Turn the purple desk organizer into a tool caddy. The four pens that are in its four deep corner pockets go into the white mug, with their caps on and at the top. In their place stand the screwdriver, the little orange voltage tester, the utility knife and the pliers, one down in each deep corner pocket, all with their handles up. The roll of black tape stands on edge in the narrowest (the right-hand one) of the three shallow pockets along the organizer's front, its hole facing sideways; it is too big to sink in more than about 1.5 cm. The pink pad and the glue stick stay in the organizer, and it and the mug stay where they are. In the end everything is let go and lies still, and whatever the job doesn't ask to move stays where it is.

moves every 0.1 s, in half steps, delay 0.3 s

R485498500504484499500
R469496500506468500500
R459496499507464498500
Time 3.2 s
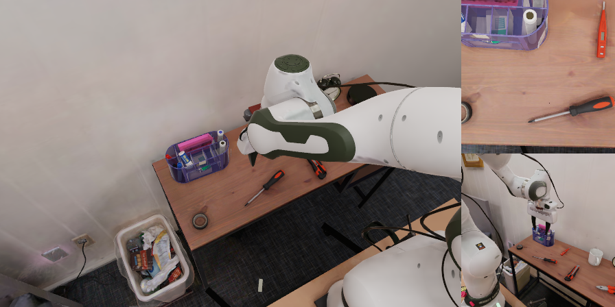C558 R526703369490600499590509544087e583584281

R465498501507464498500
R468498504507464498500
R466498501507464498500
R465496501507464498493
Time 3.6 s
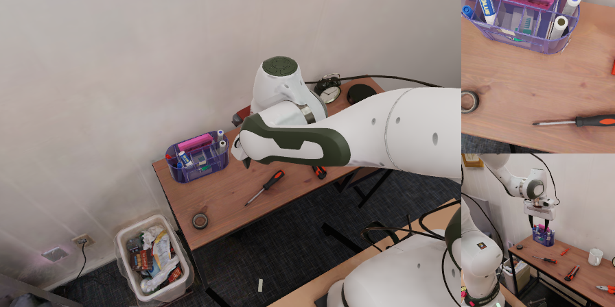C558 R520703369491600502577506563087e583584282

R463496500507464498493
R465496501507466498494
R464498503507466496500
R465498501507464496495
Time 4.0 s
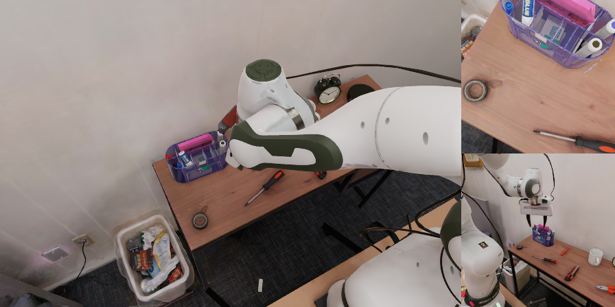C558 R513702369492600505557501582082e581584284

R465498501507464496500
R466496501507464496495
R466498503505464495500
R464498503505464495500
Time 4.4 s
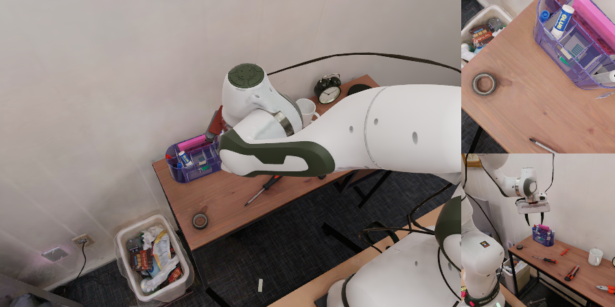C558 R505701369493599508533495594075e579584286

R464500504505464495500
R464500504507464496494
R464502504508464494494
R465504507506466493494
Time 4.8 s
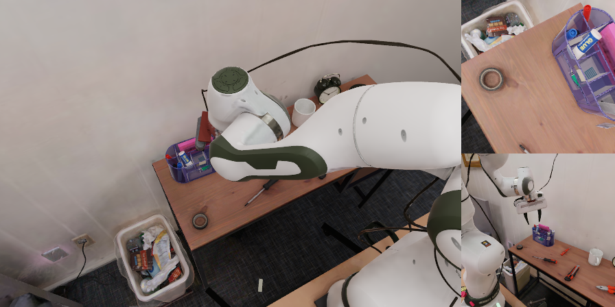C558 R498700369494599511505489599071e577585288

R464504509506466493500
R465504513506464493495
R466506509506464493500
R466508509506466493495
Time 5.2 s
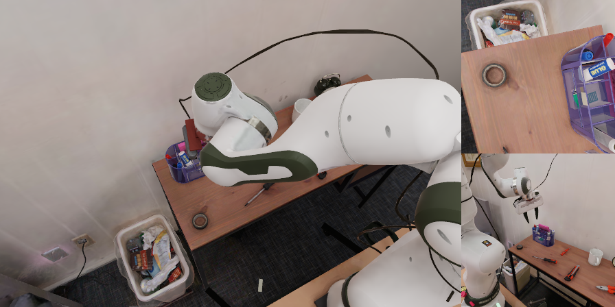C558 R490700370495599514477485596063e574585292

R465508513506464493500
R467510514507464491495
R467510514505466491500
R467510514505466491495
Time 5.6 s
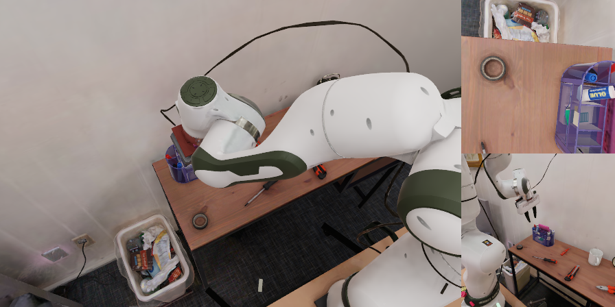C558 R482702372495598518448482583056e570587297

R467508516505464491500
R467508514507464491495
R467510514507466491500
R467510514505466491500
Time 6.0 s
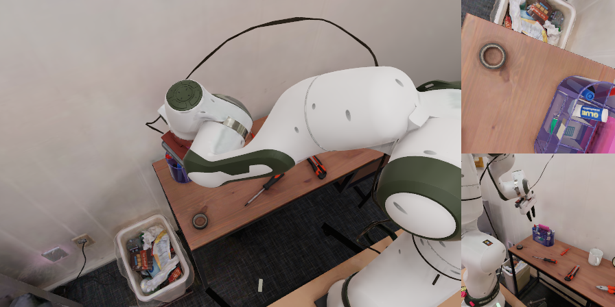C558 R476704375497598520429483568051e566589301

R467510516505464491500
R465508513505464491494
R468508512505466489494
R467510514505466489494
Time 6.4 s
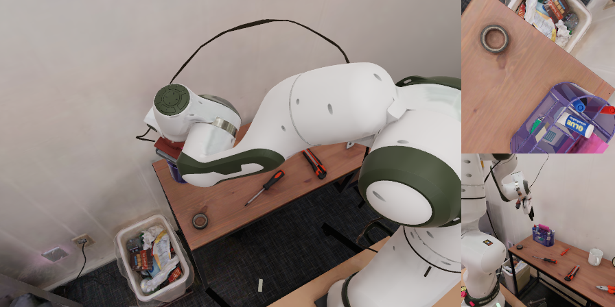C558 R469706378497597524412486546047e562591306

R467510516505466489500
R467510514505466489495
R467508514505466489500
R467508514506466487495
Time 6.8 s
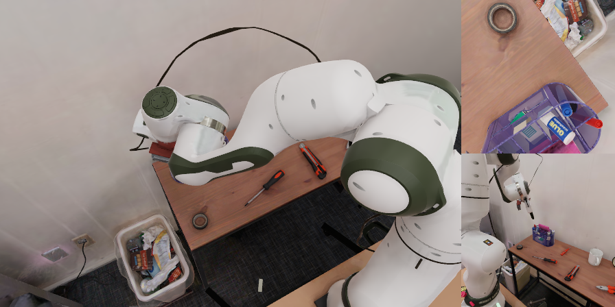C558 R463708380498596527402492520039e558594310

R467510514504466486500
R470510512503468488495
R474506512503474490500
R481504509504480493500
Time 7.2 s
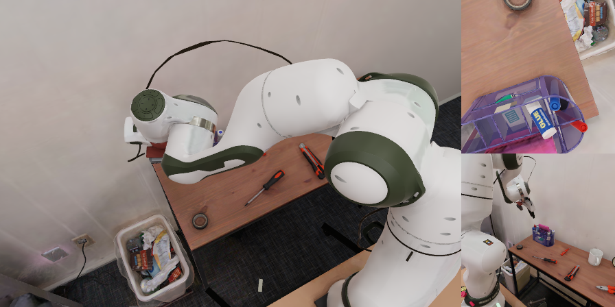C558 R455710383499595530401502490032e553598315

R489502503502490494500
R491502504501492496500
R488502505502488494500
R486504506502486494500
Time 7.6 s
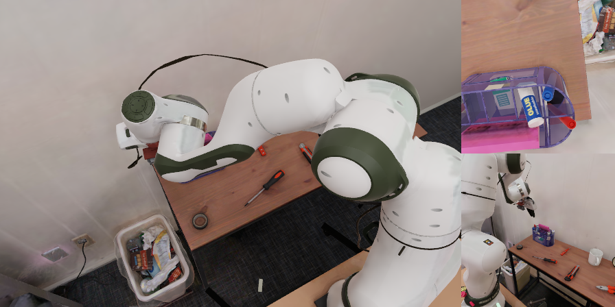C558 R451711385499595532403508476028e550601317

R486506505502486494500
R486502506502486494500
R491502504501492496500
R496502501
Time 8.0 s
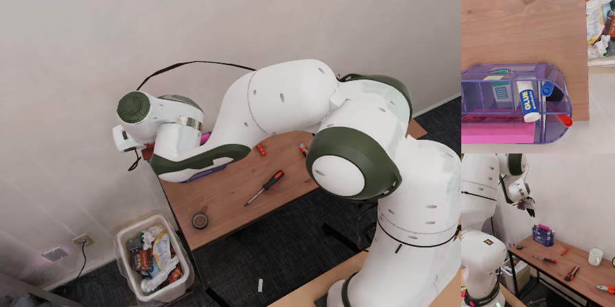C558 R449712386500594533406511467028e549602319

hold
hold
hold
R505522505
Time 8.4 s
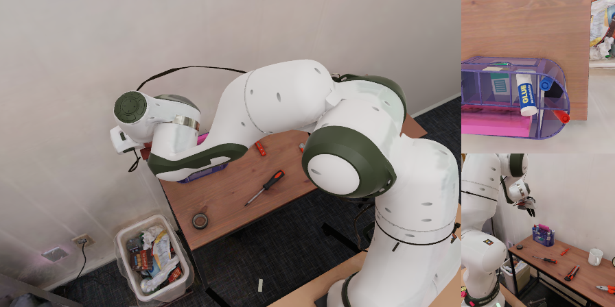C558 R447712386500594533408513463028e548603320

R508546510
R508562515
R505556514
R502526507
R501522504
R501524504
